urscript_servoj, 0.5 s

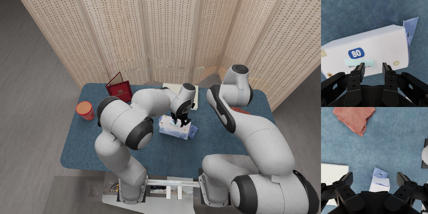R joints -1 -41 0 -153 0 113 45, 333 -257 306, 1 0 -100, -100 2 -1, 85. L joints -36 2 -5 -140 -3 130 -54, 318 -35 129, -18 11 -98, -50 -86 0, 35. Camera -198 48 1193, 52 3 -86, 3 -100 -2
servoj([-0.0123, -0.7107, -0.0017, -2.6727, -0.0062, 1.9714, 0.7928]) # right
rq_move(0) # right
servoj([-0.6254, 0.0303, -0.0875, -2.4475, -0.0494, 2.2671, -0.9382]) # left
rq_move(151) # left

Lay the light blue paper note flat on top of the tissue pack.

servoj([-0.6199, -0.0900, -0.0864, -2.3540, -0.0513, 2.0552, -0.9372]) # left
rq_move(5) # left
